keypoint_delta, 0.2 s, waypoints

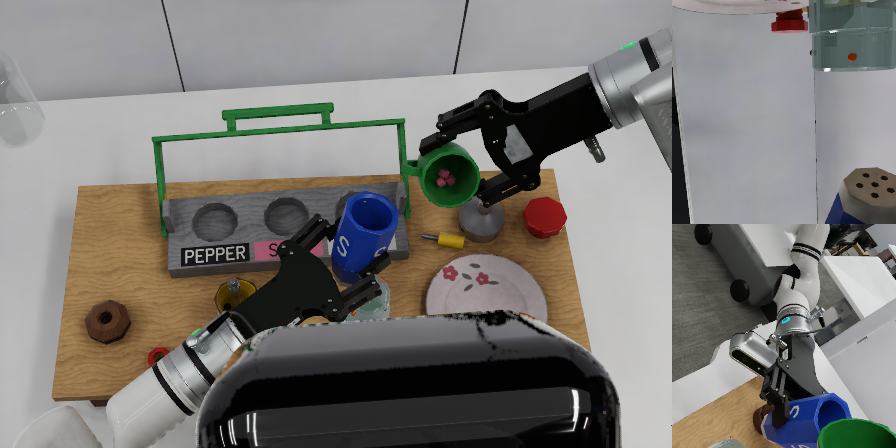R 101 607 405, -82 56 -11, -53 -69 49, 50. L 21 692 372, 79 -19 58, -59 1 80, 48. Camera 971, 0 87 50, 100 0 0

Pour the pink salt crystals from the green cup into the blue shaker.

R438498521479470506521525462 L500500500526500464474500536
